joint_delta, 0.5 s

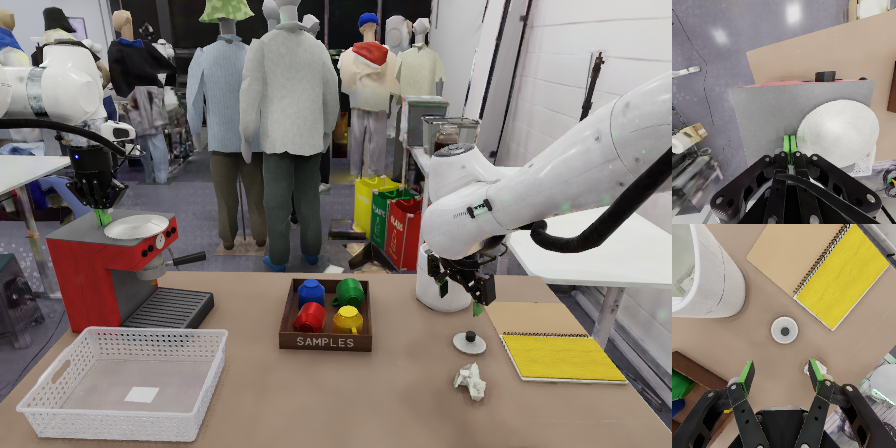R joints 31 -5 -12 -130 -18 128 83, 506 -286 121, 13 -19 -97, -79 -61 2, 82. L joints -2 8 9 -92 -1 101 17, 607 477 255, 0 0 -100, -16 -99 0, 0. Camera -240 -25 624, 92 0 -40, 1 -100 1

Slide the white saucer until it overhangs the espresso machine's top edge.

R502411501368539539476500 L500500500497500503500501
